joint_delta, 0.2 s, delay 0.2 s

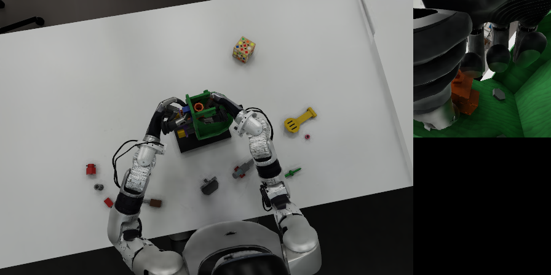R joints -34 -9 6 1 -19 31 41, 376 17 174, -12 95 -30, -99 -12 0, 36, tips -9 -76 134, -10 -124 133, 2 -77 89, 16 -82 84, 33 -86 75. L joints -29 39 -18 -11 -40 31 3, 373 51 217, 13 -99 -1, 99 13 -2, 17, tips -4 81 132, -6 111 131, 3 80 84, 18 83 80, 32 84 73. Camera 136 38 864, 24 -4 -97, -17 -99 0

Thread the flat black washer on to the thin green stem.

R479436497500497501544504t500500500i500500500r500500500 L536543534508492469453505t500500500i500500500r500500500
